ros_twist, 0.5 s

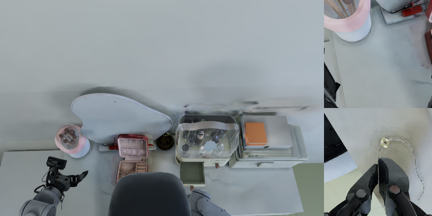R 203 -100 51, 10 27 -96, 91 -41 -2, 0. L 353 347 202, 78 -21 -59, -25 -97 1, 121. Camera 76 -31 1299, 45 -1 -89, -3 -100 0

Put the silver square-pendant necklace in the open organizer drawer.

right_twist: {linear: {x: 0.003, y: -0.006, z: 0.000}, angular: {x: -0.01, y: 0.01, z: 0.00}}
right_gripper: {position: 0.000}
left_twist: {linear: {x: 0.000, y: 0.000, z: 0.000}, angular: {x: 0.00, y: 0.00, z: 0.00}}
left_gripper: {position: 0.121}
